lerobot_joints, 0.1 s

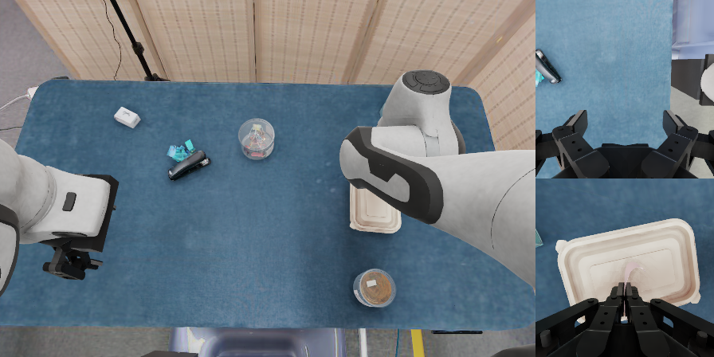R joints -6 16 5 -126 -8 134 63, 520 -276 105, -13 -7 -99, -96 24 11, 2. L joints 0 -41 0 -154 -1 112 46, 324 247 307, -1 -3 -100, -100 0 1, 85. Camera 234 -25 831, 36 1 -93, 5 -100 1
{"right_j1.pos": -6.0, "right_j2.pos": 16.2, "right_j3.pos": 5.0, "right_j4.pos": -126.0, "right_j5.pos": -7.8, "right_j6.pos": 134.5, "right_j7.pos": 63.3, "right_grip.pos": 2, "left_j1.pos": 0.3, "left_j2.pos": -41.5, "left_j3.pos": 0.4, "left_j4.pos": -154.3, "left_j5.pos": -1.2, "left_j6.pos": 112.3, "left_j7.pos": 45.7, "left_grip.pos": 100}

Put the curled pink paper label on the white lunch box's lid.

{"right_j1.pos": -6.0, "right_j2.pos": 16.2, "right_j3.pos": 4.6, "right_j4.pos": -127.3, "right_j5.pos": -8.6, "right_j6.pos": 135.8, "right_j7.pos": 63.6, "right_grip.pos": 37, "left_j1.pos": 0.3, "left_j2.pos": -41.5, "left_j3.pos": 0.4, "left_j4.pos": -154.3, "left_j5.pos": -1.2, "left_j6.pos": 112.3, "left_j7.pos": 45.7, "left_grip.pos": 100}
